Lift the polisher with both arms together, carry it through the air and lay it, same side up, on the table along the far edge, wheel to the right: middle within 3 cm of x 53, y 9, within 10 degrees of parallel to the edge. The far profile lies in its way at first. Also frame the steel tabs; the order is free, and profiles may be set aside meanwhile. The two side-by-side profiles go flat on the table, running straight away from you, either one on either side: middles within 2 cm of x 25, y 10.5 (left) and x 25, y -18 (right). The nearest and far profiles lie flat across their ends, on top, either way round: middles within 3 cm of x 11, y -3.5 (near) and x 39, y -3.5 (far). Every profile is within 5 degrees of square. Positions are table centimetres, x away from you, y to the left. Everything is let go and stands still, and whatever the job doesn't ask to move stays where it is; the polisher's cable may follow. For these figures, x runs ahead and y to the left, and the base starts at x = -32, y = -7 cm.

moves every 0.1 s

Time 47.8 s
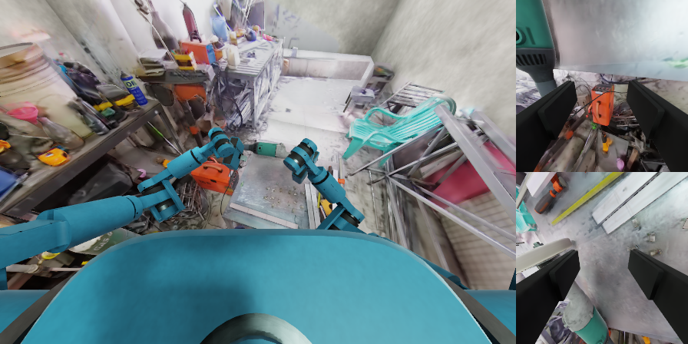C554 R563653353524594525436535431053e584630293 L480659380521593530473535410053e410615314 E500554

R502509436491521506495 L501503435487503499500e501525483
R501509435491520506495e485518474 L501504433487502499500
R502508435491520505500e487517473 L502503434488503498500
R503508435491520505500 L501503434487503498500
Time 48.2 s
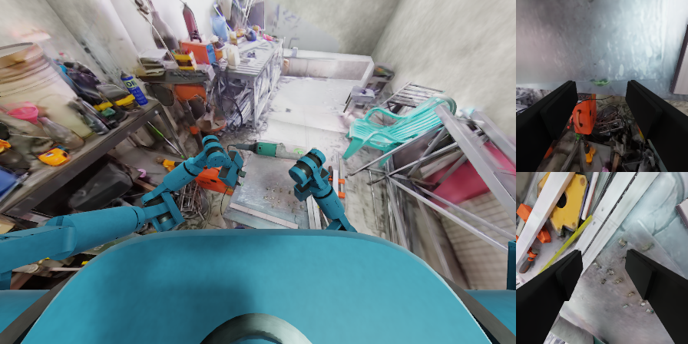C554 R565656325521598505415521452048e577636279 L481660351523597510471517406051e410624306 E500554

R502509435491521506500 L500503433487503499500
R502509436491521506500 L501503442489503499500
R501508434490520506500 L501503448489502499500e504508474
R498509433490521506500e496494442 L501502464493501499500e502499475
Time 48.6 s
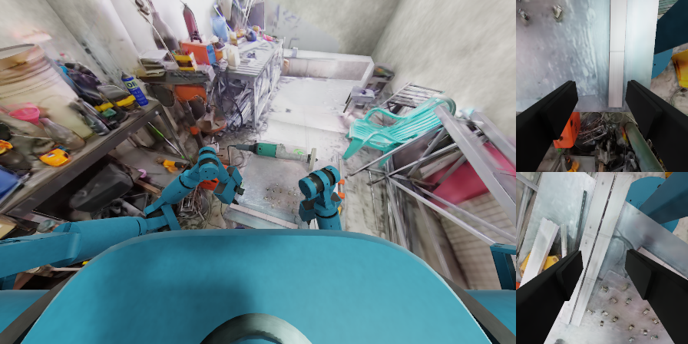C554 R566661297511598486402508480048e568641259 L480663328524597494468502405051e411630298 E500554

R503505433490521505500e502490441 L501499477496501500500
R503504442491518505500 L500499489
R503503450493516504500 L499499497
R501503465495511503500
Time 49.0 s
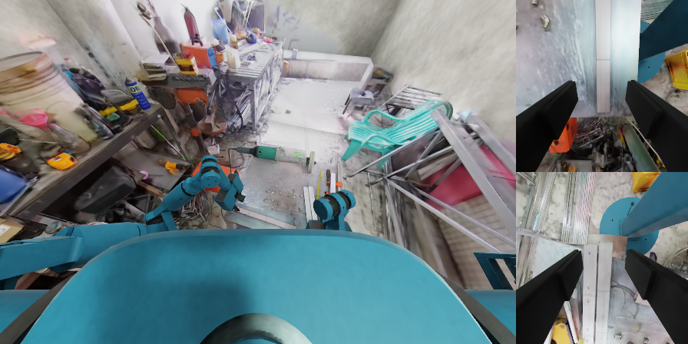C554 R562670275499596473400501505048e563645240 L475668324525596491468500405051e405634292 E500554

R501502477496506502500
R501501489498503501500 Le504501495
R500500497 Le505502496
hold
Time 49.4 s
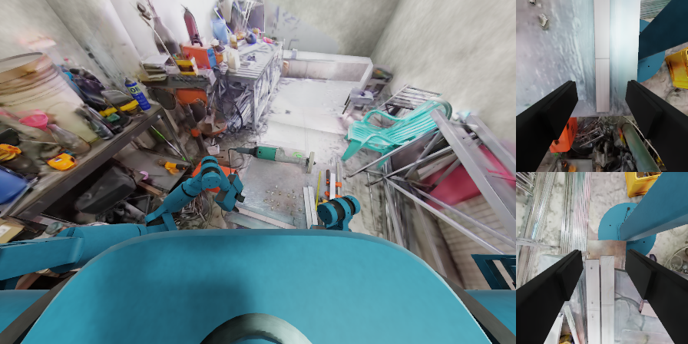C554 R562671271497596471400500509048e563645236 L475669323524597491468500405051e405635291 E500554

hold
hold
L500506500
L500511500
L498519499
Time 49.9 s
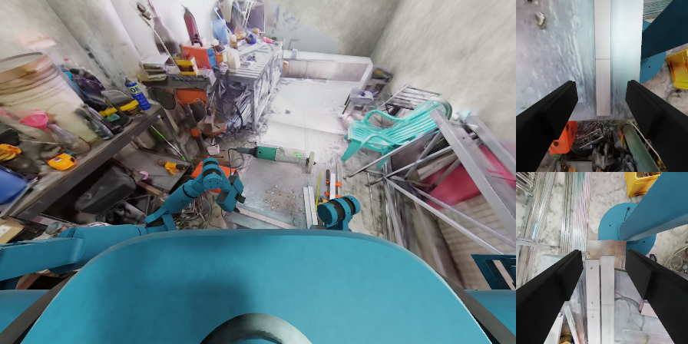C554 R562671271497596471400500509048e563645236 L475673323525596491468500405051e405636290 E500554

L498526499
L497522498
L498516499e502507488
L499512500e504506489
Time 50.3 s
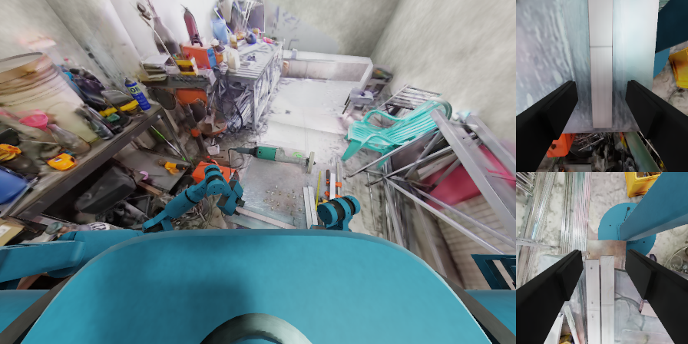C554 R562671271497596471400500509048e563645236 L474682323524597491467500405051e403638286 E500554

L501510499
L500506499
hold
hold
